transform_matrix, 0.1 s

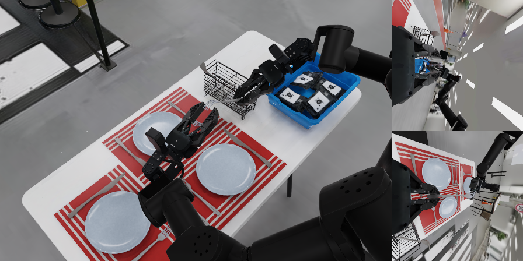R 501 -32 201, 29 77 -57, 96 -22 19, 13. L 505 100 262, 14 -95 27, -97 -8 23, 45. Camera 38 577 1059, 44 -40 -80, -68 -73 -1
right matrix: -0.017 0.957 0.289 0.501 0.602 -0.221 0.767 -0.032 0.798 0.187 -0.573 0.201; gripper: 0.013
left matrix: 0.202 -0.970 0.138 0.505 0.292 -0.075 -0.953 0.100 0.935 0.233 0.268 0.262; gripper: 0.045

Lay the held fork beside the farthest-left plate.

right matrix: -0.017 0.957 0.290 0.501 0.603 -0.221 0.766 -0.032 0.798 0.188 -0.573 0.201; gripper: 0.000
left matrix: 0.202 -0.970 0.135 0.505 0.289 -0.072 -0.954 0.089 0.936 0.232 0.266 0.265; gripper: 0.046
